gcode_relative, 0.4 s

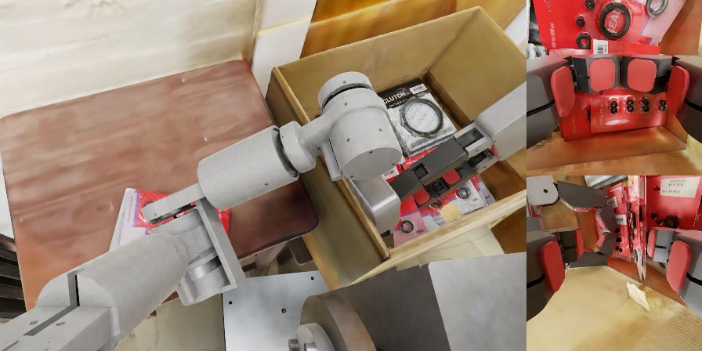R 272 -135 -51, -34 68 -65, 1 -69 -73, 106. L 238 -61 -140, -15 -37 -92, -94 -24 25, 0. Camera 72 266 622, 36 -14 -92, -11 -99 11

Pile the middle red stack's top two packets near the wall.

T1 G91 G1 X2.8 Y4.0 Z-2.6 A-1.7 B6.4 C7.9 S105.6
